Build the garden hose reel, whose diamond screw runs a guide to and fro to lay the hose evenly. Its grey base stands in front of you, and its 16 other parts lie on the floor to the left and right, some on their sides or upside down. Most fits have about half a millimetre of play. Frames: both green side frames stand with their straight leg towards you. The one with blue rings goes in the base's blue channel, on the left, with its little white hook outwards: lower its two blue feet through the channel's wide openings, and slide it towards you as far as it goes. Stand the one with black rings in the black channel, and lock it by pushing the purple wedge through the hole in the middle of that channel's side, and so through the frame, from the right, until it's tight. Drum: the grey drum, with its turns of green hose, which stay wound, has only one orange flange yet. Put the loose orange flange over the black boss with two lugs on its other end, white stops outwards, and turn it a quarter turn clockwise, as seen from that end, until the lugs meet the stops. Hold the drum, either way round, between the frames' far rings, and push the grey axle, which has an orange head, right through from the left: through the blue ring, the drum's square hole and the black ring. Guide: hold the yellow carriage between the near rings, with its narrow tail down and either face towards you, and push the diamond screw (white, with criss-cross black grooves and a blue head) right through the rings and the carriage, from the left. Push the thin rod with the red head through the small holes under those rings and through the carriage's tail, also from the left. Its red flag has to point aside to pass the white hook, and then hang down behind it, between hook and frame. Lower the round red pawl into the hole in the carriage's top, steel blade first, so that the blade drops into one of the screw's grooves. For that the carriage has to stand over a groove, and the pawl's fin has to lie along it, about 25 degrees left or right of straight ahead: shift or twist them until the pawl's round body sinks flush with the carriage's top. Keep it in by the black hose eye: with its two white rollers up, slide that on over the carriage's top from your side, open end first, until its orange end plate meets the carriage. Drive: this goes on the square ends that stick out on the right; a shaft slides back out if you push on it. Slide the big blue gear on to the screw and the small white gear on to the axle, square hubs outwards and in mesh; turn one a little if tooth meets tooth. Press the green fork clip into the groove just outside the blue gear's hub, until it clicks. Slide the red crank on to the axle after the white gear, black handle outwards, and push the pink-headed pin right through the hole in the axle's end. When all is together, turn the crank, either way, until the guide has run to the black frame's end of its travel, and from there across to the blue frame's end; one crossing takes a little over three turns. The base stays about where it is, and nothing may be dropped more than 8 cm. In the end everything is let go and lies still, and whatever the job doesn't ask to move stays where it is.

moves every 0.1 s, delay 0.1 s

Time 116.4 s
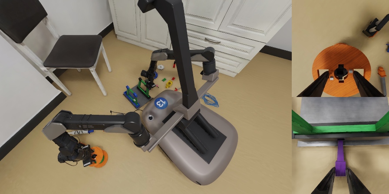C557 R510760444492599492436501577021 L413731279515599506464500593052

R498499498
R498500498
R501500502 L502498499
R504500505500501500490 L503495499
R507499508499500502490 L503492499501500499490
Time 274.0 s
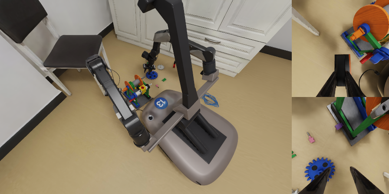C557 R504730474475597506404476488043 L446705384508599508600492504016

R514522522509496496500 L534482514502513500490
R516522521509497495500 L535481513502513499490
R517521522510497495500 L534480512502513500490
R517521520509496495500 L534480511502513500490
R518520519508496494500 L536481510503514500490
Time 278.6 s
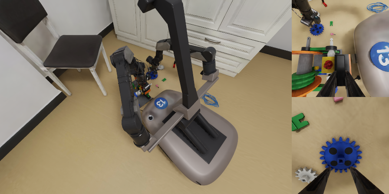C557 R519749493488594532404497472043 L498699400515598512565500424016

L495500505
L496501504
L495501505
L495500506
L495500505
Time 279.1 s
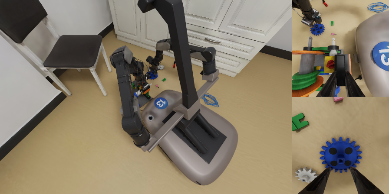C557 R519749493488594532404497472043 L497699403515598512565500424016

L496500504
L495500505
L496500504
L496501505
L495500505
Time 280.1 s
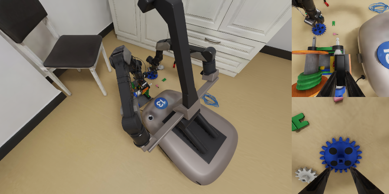C557 R519749493488594532404497472043 L494699406515598511565499424016

L495501504
L495500504
L495500504
L496501504
L497501503
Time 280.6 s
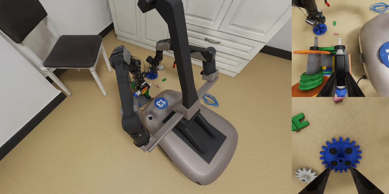C557 R519749493488594532404497472043 L493699407515598511565499424016

L498500502
L498500501
L498500501
L498500501
L498500501
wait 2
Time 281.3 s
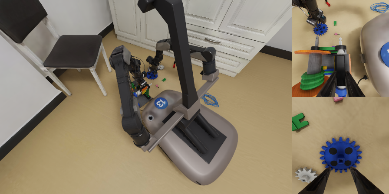C557 R519749493488594532404497472043 L492699408515598512565499424016

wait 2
R499509501 L500500500499500500515
R498517502500499499500 L500500500499500500515
R499523501 L500500500500501500512
R503527500 L501501498
R504524500 L501492497
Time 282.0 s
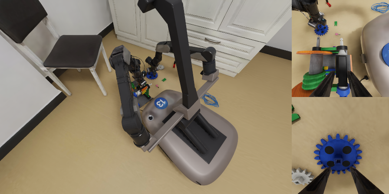C557 R516754495487594532404497471043 L492699409515598512565500424029

R505520500 L500483496499500499500
R505514500 L498471495
R504510500 L495461498
R504507500 L497467500
R503504500 L488483499502500495500
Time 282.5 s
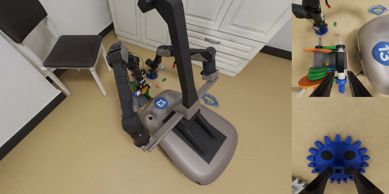C557 R516759495488594532404498471043 L490688407515598511565499424029

R503504500 L478498494502500489500
R503503500499500500460 L469513490503498487500
R503502500500500500460 L467521491504496488500
R503502500500500499471 L476519492503497491500
R502501500500500499480 L477520491504498492540
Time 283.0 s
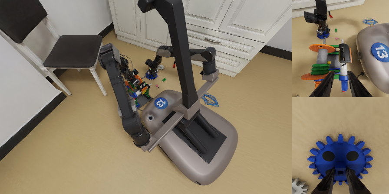C557 R516760495488594532404497471022 L479692404534592518566490425029

R502502499500500500479 L475522490507498490540
R502502499500500500479 L476521489505497492540
L475523487505497493534
L476523488509498493522
L476523486507497494509
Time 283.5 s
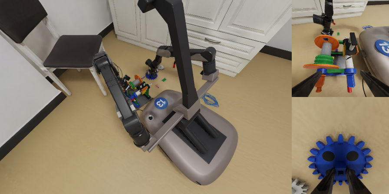C557 R516760495488594532404497471022 L468701401546583532565493425094

R501499500 L477526483506496495500
R501496500 L479527485508497495500
R501495500 L480527484507498496500
R499487500 L485526485505498497500
R496481500 L491523490505498498500
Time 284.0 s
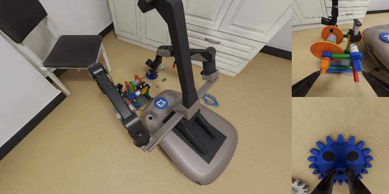C557 R518760494488594531404498471022 L458711394550574544568497427095

R493477501 L494520493505498498500
R488476503 L495517493504499498500
R488481505 L497511495
R490487505 L502505500
R493492504 L506501505
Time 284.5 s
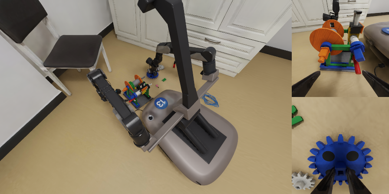C557 R519755494489594531404499471022 L456718392551571549570499428095

R494494503 L508500506
R493494503 L510499506
R494494502 L510499506
R495495502 L510499505500500499500
R495496501 L507500504
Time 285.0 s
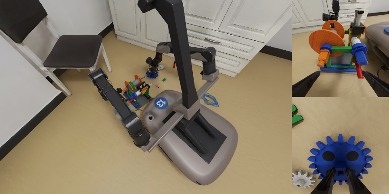C557 R518754495489594532404498472022 L458718395550571550570500429095

R497498500 L505500502
L503500501
L503500501
L503500501
L503500501
L502500500
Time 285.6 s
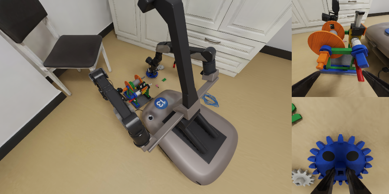C557 R517753495489594532404498471022 L458718395550570550570500429095

hold
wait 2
R500491500499500501490 L502500501
R499481500 L504500502
R499471496494503503490 L504500503
R498465494490507506490 L503500504
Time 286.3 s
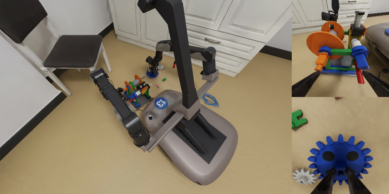C557 R518749493488595528404496473022 L460718396551570550570500429095

R499462490487508507490 L502500504
R500462486486508507490 L503500504
R500473492492505504490 L503500503
R503475492492505503490 L503499503
R505473484488508504490 L503499504
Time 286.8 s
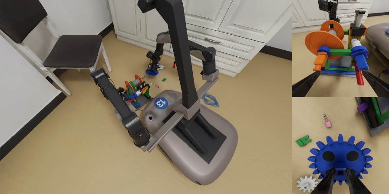C557 R517735485481598510403482486022 L461718396550571549570499429095

R505478489491506503490 L503499503
R504480489491506503490 L502499503
R505482483487508503490 L502499502
R506485479485509503490 L502499502
R506490480485510503490 L501499502
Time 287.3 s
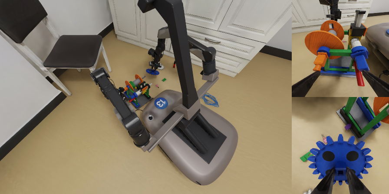C557 R519726475475596491403476504022 L461718397550571549570499429095

R507497479485510502490 L501499503
R508503479484510501490 L502499502
R507505479484510501490 L501499502
R507506480484510500490 L501499502
R509507479483510499490 L501499501
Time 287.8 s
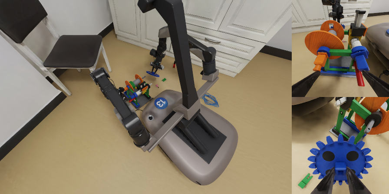C557 R519725465468590470407476528022 L461718397550571549570499429095

R509506479483510499490
R508505481483510499490
R506503482484509499490
R507503483484509499490
R506502483483510499490
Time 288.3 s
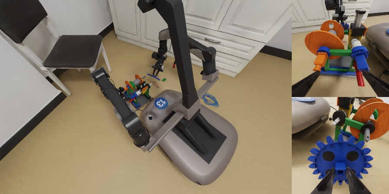C557 R521725454461577450414489550022 L461718397550571549570499429095

R507501484483510498490
R507500484483509497490
R506499485483509497490
R506498486483510497490
R506498487483510497490
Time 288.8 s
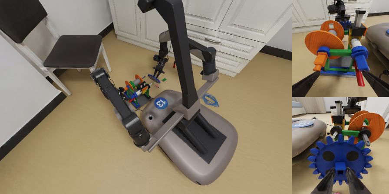C557 R522723447455564438422506563022 L461718397550571549570499429095

R506497488483509497490
R507497488483509497490
R507496489483509496490
R506495490483509496490
R505495491482509497490
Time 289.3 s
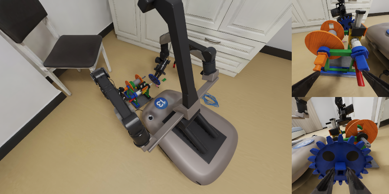C557 R522719442447547429433528569022 L461718397550571549570499429095

R506495491482508496490
R508495491482508495490
R500495488485507497490
R495496486489505498490
R496498488493502499490
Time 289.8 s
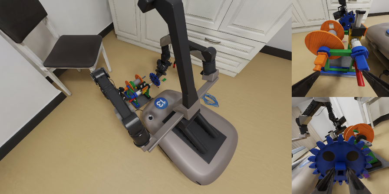C557 R523716439439532427445550567022 L461718397550571549570499429095

R495499488497500500490
R494501490
R494500491
R497501491
R498503491
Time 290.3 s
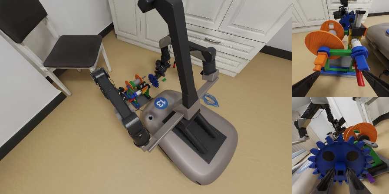C557 R520716435439530427446552566022 L461718397550571549570499429095

R500503492498499499490
R500504492
R499504491
R499504493
R501502495
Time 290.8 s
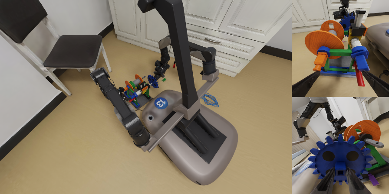C557 R518717433440530426445552566022 L461718397550571549570499429095

R503502497
R502502497
R502502498
R502502498
R502501498
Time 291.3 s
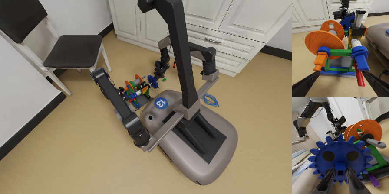C557 R518717432440530426445553565022 L461718397550571549570499429095

hold
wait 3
R500500499
R500501497
R500501496500500499490
R499502495
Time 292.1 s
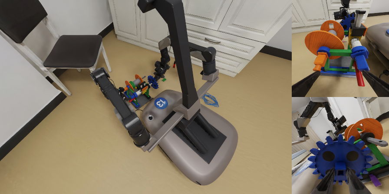C557 R519717431440530426446553565022 L461718397550571549570499429095

R498501496
R498501496
R498500497
R497500497
R496500496
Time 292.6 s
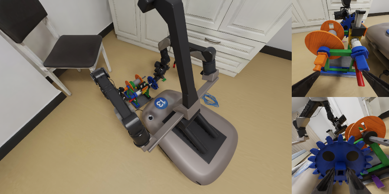C557 R518718430440530426446554565022 L461718397550571549570499429095

R495500495
R495501495
R495500495
R494499494
R495499495
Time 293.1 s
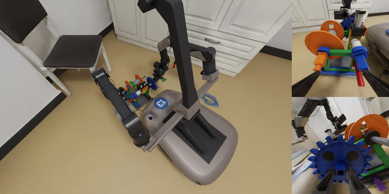C557 R516718428440530426446554565022 L461718397550571549570500429095

R495499495
R494499494
R494499494
R494499494
R494499494
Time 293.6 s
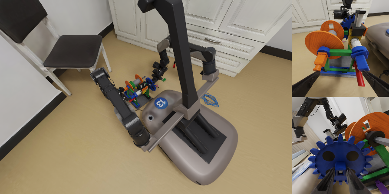C557 R513718426440530426446554565022 L461718397550571549570500429095

R495499495
R495499495
R494499494
R494499495
R495499495
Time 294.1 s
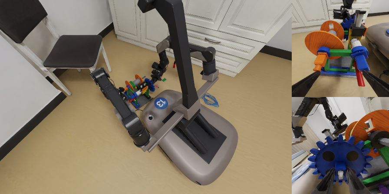C557 R511718424440530426446553565022 L461718397550571549570500429095

R496499496
R495499496
R494499496
R495499497
R496499497
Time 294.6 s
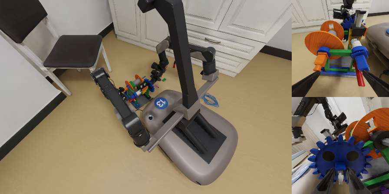C557 R510718423440530426447554565022 L461718397550571549570500429095

R497499497
R497499497
R497499497
R497499497
R500500500500500500490
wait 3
R500500499500500500521
R500500500500500500521
R500500500500500500517
hold
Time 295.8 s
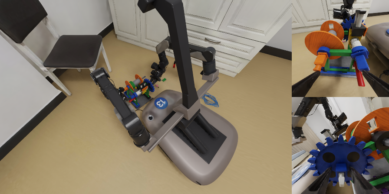C557 R510718423440530426446554565040 L461718397550571549570500429095

R501501502
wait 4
R506497509
R513495518
R517492528501502499500
R518489537502503500500
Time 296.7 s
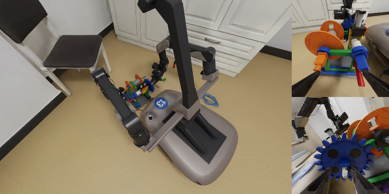C557 R515717426441530425446555564041 L461718397550571549570500429095

R510491527
R507504528503504494500
R507516529506505489500
R506514523505504491500
R505515525505506491500
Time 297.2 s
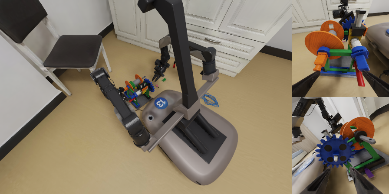C557 R519719438441539430455556569041 L461718397550571549570500429095

R505521528507508488500
R503515521506506492500
R504516522505506492500
R505521526506508488500
R506524533508511487500
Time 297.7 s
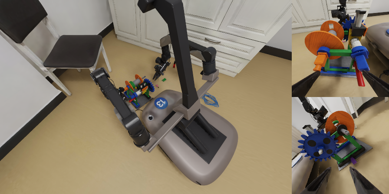C557 R521728449443557441474556579041 L461718397550571549570500429095

R507523534508512488500
R508521534508513489500
R508520534508513489500
R509518535507513490500
R509517535507514490500
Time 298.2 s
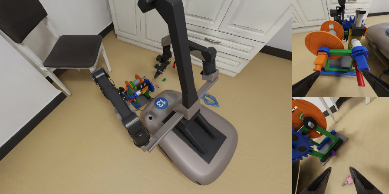C557 R524738464446575462503547588041 L461718397550571549570500429095

R510516536508515491500
R511514535508515492500
R512513536508515492500
R512512536507515492500
R512509536507516493500
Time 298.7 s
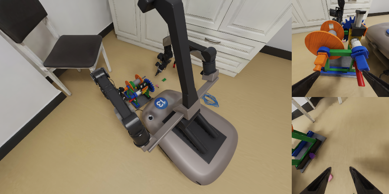C557 R529744481452587486533533588041 L461718397550571549570500429095

R513508536508516494500
R514507535508516495500
R515506535508516495500
R516504535508516495500
R516503535508516496500
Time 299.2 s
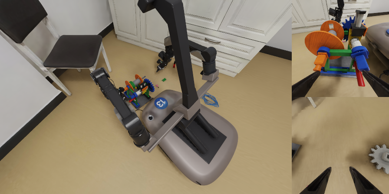C557 R534747498460591511560517578041 L461718397550571549570500429095

R516501534508517497500
R517501534508517497500
R517500531508516498500
R515499528507514499500
R513499520505510499500
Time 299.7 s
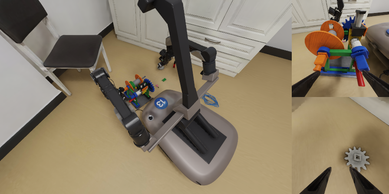C557 R541747513470590532580505560041 L461718397550571549570500429095

R511499517505508499500
R509498515504508500500
R508498513504507500500
R508499511503506500500
R506499509502505500500
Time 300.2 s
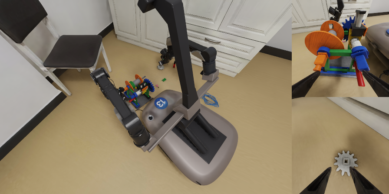C557 R545746520475588541587501550041 L461718397550571549570500429095

R505500506502503500500
R504502505
R504506504501502499500
R505508504501503499500
R504507503
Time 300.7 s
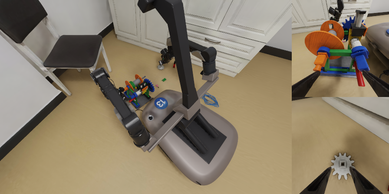C557 R546747522477586545589500546041 L461718397550571549570500429095

R504505501
R503502500
R502500501
hold
R502500501
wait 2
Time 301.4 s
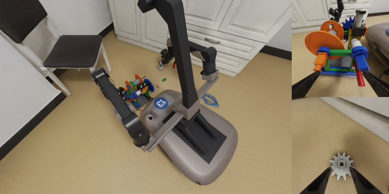C557 R546748522477586545589500546041 L461718397550571549570500429095

hold
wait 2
R499508503
R499517505
R500523506499501499500
R502526504
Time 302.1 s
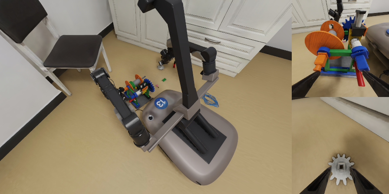C557 R546752525478586545589500545041 L461718397550571549570500429095

R498522501
R495518498
R496513496
R497509498
R498506498
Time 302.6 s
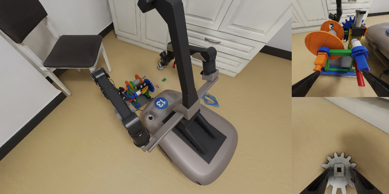C557 R546759526479587545590499544041 L461718397550571549570500429095

R498503499
R498502498500499501460
R498501498500499501460
R499501498499499500473
R498501498499499500480
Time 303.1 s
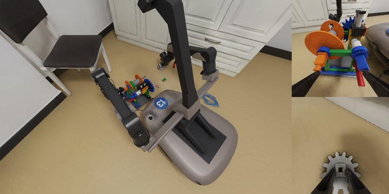C557 R546760527479587546590499544022 L461718397550571549570500429095

R499501499500500500479
R499501499500500500479
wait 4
R499497499
R499494499
R500481501
R503470504
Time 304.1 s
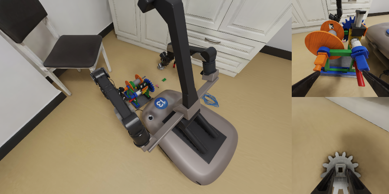C557 R547759524480588543590499544022 L461718397550571549570500429095

R500472509
R495479514503500502490
R495489511503500501490
R499494507
R500495505
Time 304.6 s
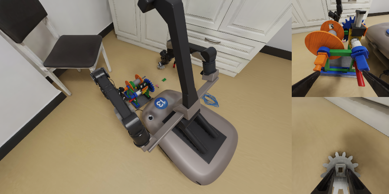C557 R546754524479588543589499545022 L461718397550571549570500429095

R500495505
R499495505
R500496505
R501498503
R501499502
hold
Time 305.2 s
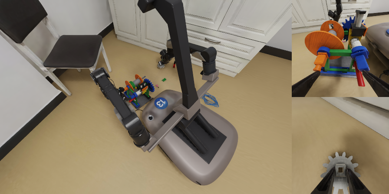C557 R546753526478587544589499545022 L461718397550571549570500429095

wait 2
R500492499499500501490
R499483498
R490483492495503506490
R479488485491505510490
R476493479488506511490
